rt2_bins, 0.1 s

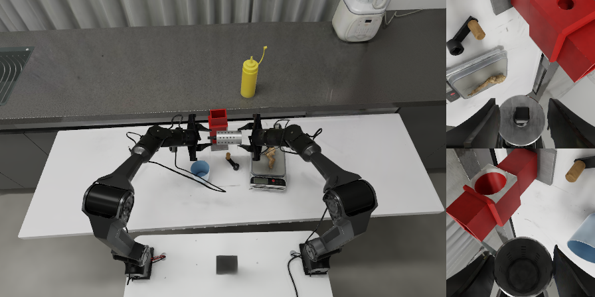R 375 -62 190, 43 69 -58, -81 1 -58, 50. L 377 56 193, 39 -71 -59, 83 0 55, 41. Camera -162 13 983, 53 -1 -85, -3 -100 -1

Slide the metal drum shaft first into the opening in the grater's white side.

0 128 128 128 128 128 128 235 128 130 128 128 128 128 148
